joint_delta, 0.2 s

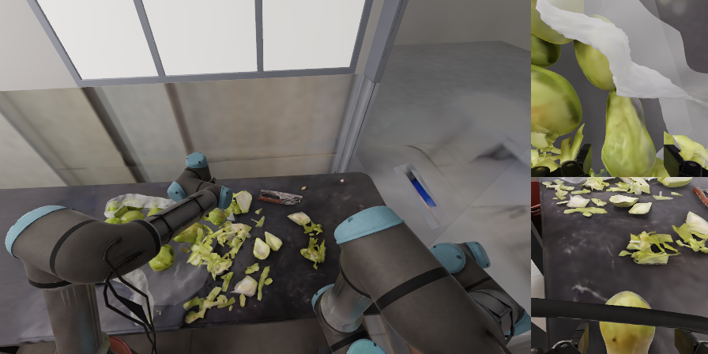R joints 14 -92 128 -92 -68 28, 283 -484 107, 23 60 -77, 93 -36 0, 87. L joints 65 -63 93 -120 -90 89, 630 167 95, 1 0 -100, 92 -40 1, 75. Camera -44 -50 974, 70 -5 -71, -8 -100 -1

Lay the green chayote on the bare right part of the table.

R500500500500500500501 L498530456560499503501
